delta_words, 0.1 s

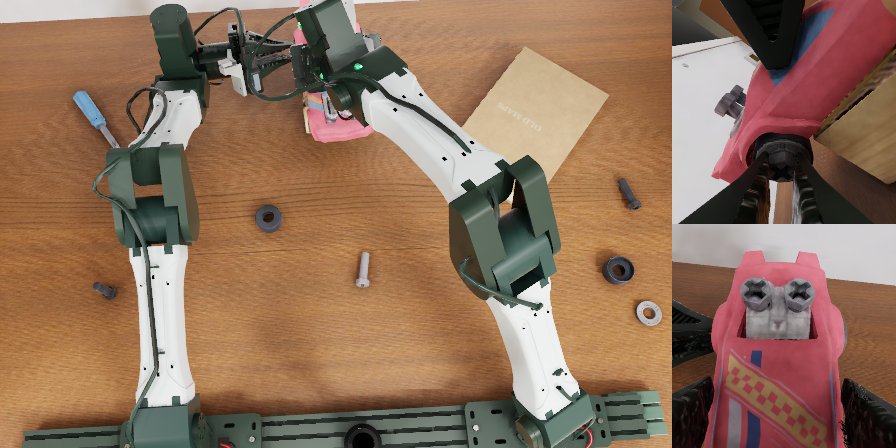R -13 741 540, -11 71 70, 99 0 16, 86. L -91 783 582, 99 2 16, 8 83 -56, 20. Camera 886, -1 94 33, 100 1 0

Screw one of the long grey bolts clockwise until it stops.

R left 2 down 5 near 1 tipnear 1 ccw 1 tipright 1 close 12 L left 3 down 4 away 3 tipaway 7 ccw 1 tipleft 2 open 14
